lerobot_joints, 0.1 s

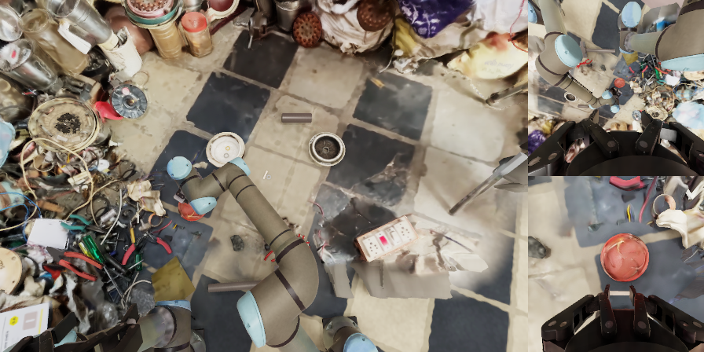R joints 122 -41 55 -105 -90 69, 611 228 84, 0 1 -100, 60 80 1, 42. L joints 0 -107 32 -15 -62 -91, 258 225 724, 47 2 -88, -3 100 1, 87. Camera 320 -19 1151, 31 -3 -95, -7 -100 0
{"right_j1.pos": 121.6, "right_j2.pos": -40.8, "right_j3.pos": 55.4, "right_j4.pos": -105.1, "right_j5.pos": -90.4, "right_j6.pos": 69.4, "right_grip.pos": 48, "left_j1.pos": 0.4, "left_j2.pos": -106.6, "left_j3.pos": 31.9, "left_j4.pos": -14.9, "left_j5.pos": -62.0, "left_j6.pos": -90.5, "left_grip.pos": 99}

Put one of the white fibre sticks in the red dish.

{"right_j1.pos": 125.7, "right_j2.pos": -37.9, "right_j3.pos": 50.6, "right_j4.pos": -102.5, "right_j5.pos": -90.4, "right_j6.pos": 71.4, "right_grip.pos": 47, "left_j1.pos": 0.4, "left_j2.pos": -106.6, "left_j3.pos": 31.9, "left_j4.pos": -14.9, "left_j5.pos": -62.0, "left_j6.pos": -90.5, "left_grip.pos": 99}
